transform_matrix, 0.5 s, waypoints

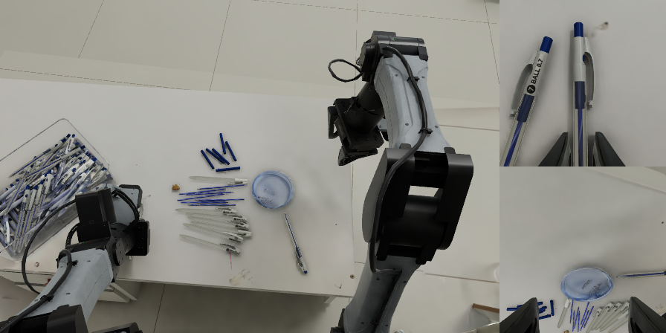R 371 -200 138, -5 23 -97, -98 -18 1, 60. L 255 220 15, 50 -2 -87, -5 -100 0, 17. Camera -35 -16 839, 46 -1 -89, -2 -100 0
right matrix: 0.169 -0.984 -0.049 0.371 -0.958 -0.176 0.226 -0.200 -0.231 0.009 -0.973 0.138; gripper: 0.060
left matrix: 0.865 -0.047 0.500 0.255 -0.041 -0.999 -0.024 0.220 0.501 0.000 -0.865 0.015; gripper: 0.017

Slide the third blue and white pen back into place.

right matrix: 0.169 -0.984 -0.049 0.371 -0.958 -0.176 0.226 -0.201 -0.231 0.008 -0.973 0.138
left matrix: 0.860 -0.049 0.507 0.258 -0.043 -0.999 -0.023 0.213 0.508 -0.002 -0.861 0.100; gripper: 0.018
